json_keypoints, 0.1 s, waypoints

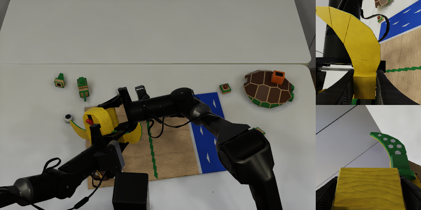R 339 145 191, -10 96 -25, -53 -27 -80, 60. L 267 89 205, 77 -54 -34, -55 -28 -79, 22. Camera -239 -34 1082, 58 3 -82, 6 -100 0
{"right": {"points": [351.7, 29.5, 221.1, 360.5, 155.6, 222.5, 318.1, 134.2, 158.6]}, "left": {"points": [174.8, 154.5, 246.4, 255.2, 83.6, 188.7, 278.3, 95.3, 221.5]}}

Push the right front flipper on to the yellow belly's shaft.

{"right": {"points": [351.5, 29.2, 220.5, 349.5, 149.9, 205.9, 328.4, 139.4, 174.6]}, "left": {"points": [178.0, 164.2, 243.8, 264.5, 95.8, 195.3, 275.3, 101.1, 211.3]}}
